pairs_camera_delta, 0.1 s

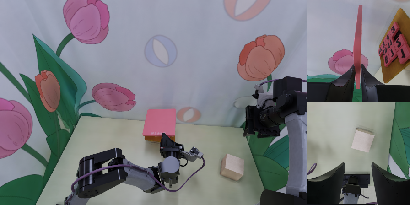R 376 119 609, 3 33 94, 99 10 -6, 49. L 54 156 737, 13 -73 68, 19 69 70, 10. Camera 815, 1 -71 -71

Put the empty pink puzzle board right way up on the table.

R: position x=+0 y=+0 z=+0 rotation rx=+0.1 ry=+0.0 rz=+0.0 grip=+1 | L: position x=+13 y=-11 z=-19 rotation rx=-0.6 ry=+13.0 rz=-8.0 grip=-10
